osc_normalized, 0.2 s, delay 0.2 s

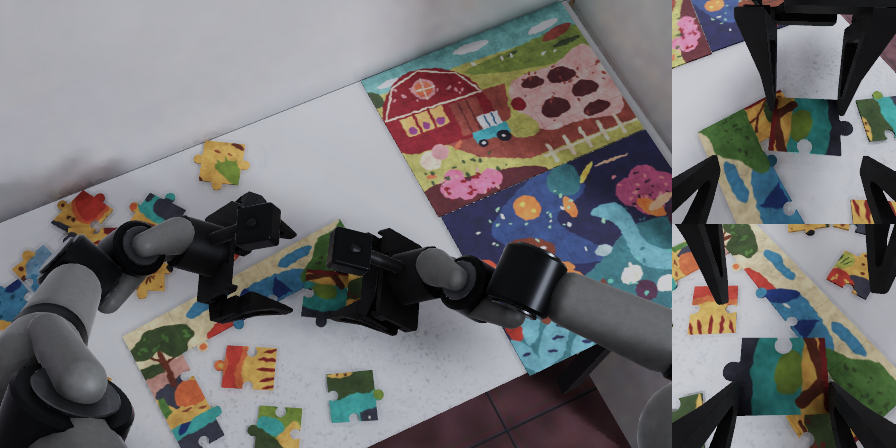R 396 -9 73, 28 68 -67, 92 -38 -1, 56. L 431 50 98, -25 -76 -60, -95 31 0, 89. Camera 46 102 1095, 39 -12 -91, -28 -96 0

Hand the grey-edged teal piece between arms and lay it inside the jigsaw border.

[0.000, 0.000, 0.000, 0.000, 0.000, 0.000, -0.12, -0.005, 0.002, -0.002, -0.008, 0.006, -0.015, -0.98]
